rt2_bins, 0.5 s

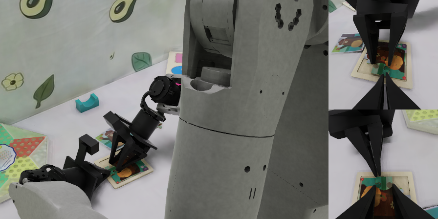R 392 166 20, 1 74 -67, 99 -9 -7, 28. L 382 206 17, 12 -89 -45, -99 -13 -1, 4. Camera -329 611 823, 61 -51 -61, -64 -77 0

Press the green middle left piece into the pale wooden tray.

0 128 128 127 128 128 127 133 128 128 128 128 128 128 244
